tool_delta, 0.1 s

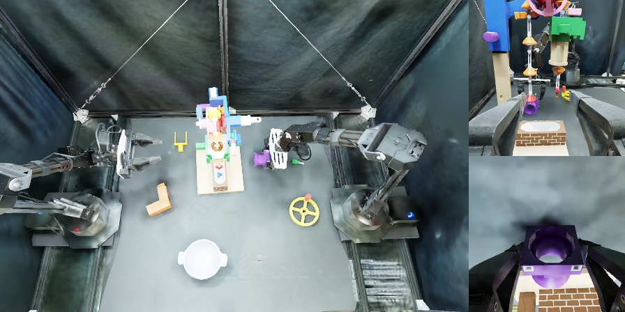R 135 1016 465, -26 97 2, 2 2 -100, 56. L -219 801 394, 98 -19 5, 5 -5 -100, 48. Camera 1043, 1 90 43, 100 -2 0

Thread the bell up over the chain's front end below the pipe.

R500500500500500500505 L500500500500500500501
